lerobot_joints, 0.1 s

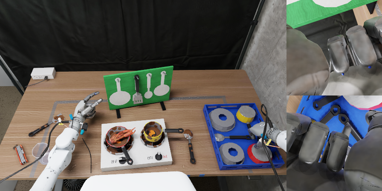R joints -93 -59 38 -96 -48 31 28, 409 -559 84, -1 -31 -95, -100 7 -1, 32, tips -63 -142 233, -59 -183 233, -30 -144 134, -9 -147 130, 10 -154 122. L joints 46 32 22 -73 -37 -16 -7, 650 195 152, 35 -93 9, 84 27 -47, 95, tips -74 115 223, -77 229 222, -30 153 127, -9 155 124, 10 161 115. Camera -88 3 1013, 66 -3 -75, -4 -100 0
{"right_j1.pos": -92.6, "right_j2.pos": -58.6, "right_j3.pos": 37.8, "right_j4.pos": -96.0, "right_j5.pos": -48.2, "right_j6.pos": 31.2, "right_j7.pos": 28.1, "right_grip.pos": 33, "right_thumb_x.pos": -63.0, "right_thumb_y.pos": -142.3, "right_thumb_z.pos": 232.6, "right_index_x.pos": -59.4, "right_index_y.pos": -182.6, "right_index_z.pos": 233.0, "right_middle_x.pos": -29.8, "right_middle_y.pos": -144.3, "right_middle_z.pos": 133.9, "right_ring_x.pos": -9.0, "right_ring_y.pos": -146.7, "right_ring_z.pos": 130.4, "right_little_x.pos": 10.0, "right_little_y.pos": -153.6, "right_little_z.pos": 122.4, "left_j1.pos": 45.6, "left_j2.pos": 32.1, "left_j3.pos": 22.5, "left_j4.pos": -72.8, "left_j5.pos": -37.0, "left_j6.pos": -15.7, "left_j7.pos": -6.5, "left_grip.pos": 100, "left_thumb_x.pos": -74.4, "left_thumb_y.pos": 115.2, "left_thumb_z.pos": 223.1, "left_index_x.pos": -77.3, "left_index_y.pos": 228.9, "left_index_z.pos": 221.9, "left_middle_x.pos": -30.0, "left_middle_y.pos": 153.3, "left_middle_z.pos": 127.4, "left_ring_x.pos": -9.1, "left_ring_y.pos": 155.0, "left_ring_z.pos": 123.5, "left_little_x.pos": 10.2, "left_little_y.pos": 160.8, "left_little_z.pos": 115.3}

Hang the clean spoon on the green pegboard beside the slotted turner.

{"right_j1.pos": -92.6, "right_j2.pos": -58.6, "right_j3.pos": 37.8, "right_j4.pos": -96.0, "right_j5.pos": -48.1, "right_j6.pos": 31.2, "right_j7.pos": 28.2, "right_grip.pos": 36, "right_thumb_x.pos": -63.0, "right_thumb_y.pos": -142.4, "right_thumb_z.pos": 232.6, "right_index_x.pos": -59.3, "right_index_y.pos": -182.4, "right_index_z.pos": 233.0, "right_middle_x.pos": -29.8, "right_middle_y.pos": -144.3, "right_middle_z.pos": 134.0, "right_ring_x.pos": -9.0, "right_ring_y.pos": -146.7, "right_ring_z.pos": 130.4, "right_little_x.pos": 10.0, "right_little_y.pos": -153.6, "right_little_z.pos": 122.4, "left_j1.pos": 45.6, "left_j2.pos": 32.1, "left_j3.pos": 22.5, "left_j4.pos": -72.8, "left_j5.pos": -37.0, "left_j6.pos": -15.7, "left_j7.pos": -6.5, "left_grip.pos": 100, "left_thumb_x.pos": -74.4, "left_thumb_y.pos": 115.2, "left_thumb_z.pos": 223.1, "left_index_x.pos": -77.3, "left_index_y.pos": 228.9, "left_index_z.pos": 221.9, "left_middle_x.pos": -30.0, "left_middle_y.pos": 153.3, "left_middle_z.pos": 127.4, "left_ring_x.pos": -9.0, "left_ring_y.pos": 155.0, "left_ring_z.pos": 123.6, "left_little_x.pos": 10.2, "left_little_y.pos": 160.8, "left_little_z.pos": 115.3}
